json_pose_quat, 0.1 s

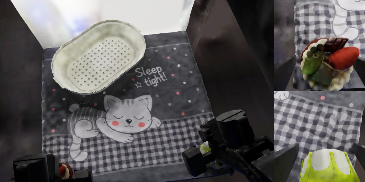R 310 -164 35, 48 13 -87, 26 -96 0, 86. L 292 233 36, 49 -2 -87, -6 -100 -1, 86. Camera 168 53 691, 45 -8 -89, -17 -99 0
{"right": {"position": [0.310, -0.164, 0.035], "rotation": [0.032, -0.958, -0.130, -0.255], "gripper": 0.086}, "left": {"position": [0.292, 0.233, 0.036], "rotation": [0.002, 0.966, -0.030, 0.255], "gripper": 0.086}}

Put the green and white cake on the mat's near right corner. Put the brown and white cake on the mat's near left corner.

{"right": {"position": [0.302, -0.166, 0.038], "rotation": [0.033, -0.955, -0.131, -0.265]}, "left": {"position": [0.292, 0.234, 0.036]}}
